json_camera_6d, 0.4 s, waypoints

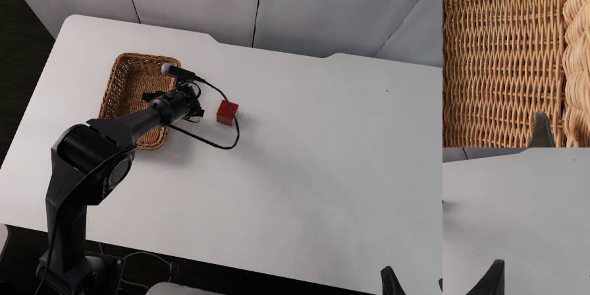R 326 220 507, 4 -64 77, 98 19 11, 99. L -147 -117 868, -31 -8 95, 91 24 33, 53. Camera 833, 0 -33 -94
{"right": {"position": [0.326, 0.220, 0.507], "rotation": [0.214, -0.744, -0.633, 0.976, 0.188, 0.108], "gripper": 0.099}, "left": {"position": [-0.147, -0.117, 0.868], "rotation": [0.255, -0.967, 0.002, 0.914, 0.242, 0.325], "gripper": 0.053}}

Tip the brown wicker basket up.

{"right": {"position": [0.326, 0.219, 0.507], "rotation": [0.214, -0.744, -0.633, 0.976, 0.188, 0.108], "gripper": 0.099}, "left": {"position": [-0.147, -0.119, 0.882], "rotation": [0.259, -0.966, -0.006, 0.917, 0.244, 0.316], "gripper": 0.013}}
